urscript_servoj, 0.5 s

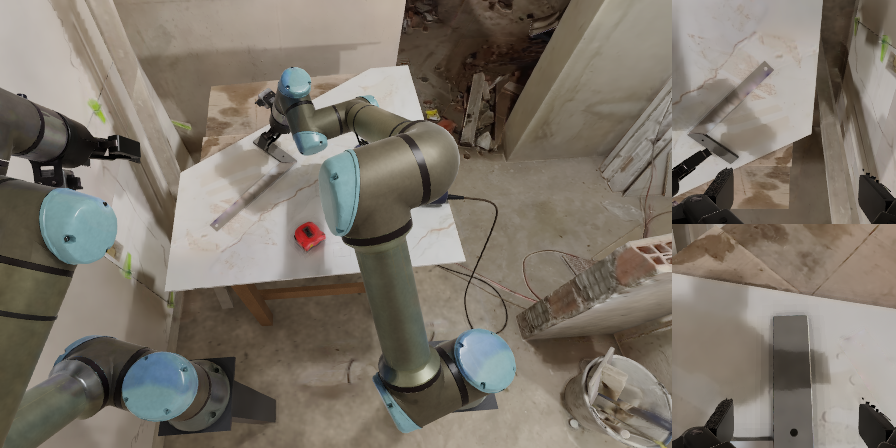R joints 108 -49 80 -143 -79 156, 708 114 91, 30 29 -91, 70 -72 0, 88. L joints 72 -127 112 -103 -82 -16, 373 362 429, 48 0 -88, -1 100 0, 88. Camera -100 -31 961, 49 -2 -87, -7 -100 -2
servoj([1.8814, -0.8607, 1.3995, -2.5012, -1.3836, 2.7281]) # right
rq_move(0) # right
servoj([1.2584, -2.2113, 1.9557, -1.8018, -1.4344, -0.2791]) # left
rq_move(0) # left

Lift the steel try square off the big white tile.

servoj([1.8815, -0.8214, 1.4139, -2.5563, -1.3821, 2.7287]) # right
rq_move(68) # right
